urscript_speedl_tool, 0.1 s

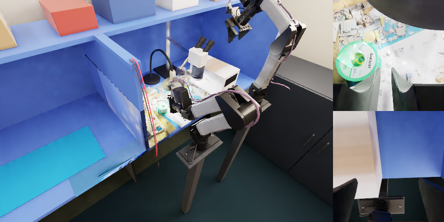R 395 406 1018, -30 86 40, 81 1 59, 87. L 27 669 728, -33 41 85, 93 2 36, 15. Camera 713, 0 70 72, 100 0 0

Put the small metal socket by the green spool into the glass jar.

speedl(in_tool([0.000, 0.000, 0.000, 0.00, 0.00, 0.00]), a=5) # right
rq_move(0) # right
speedl(in_tool([0.025, -0.006, 0.024, -0.05, 0.11, 0.06]), a=5) # left
rq_move(213) # left
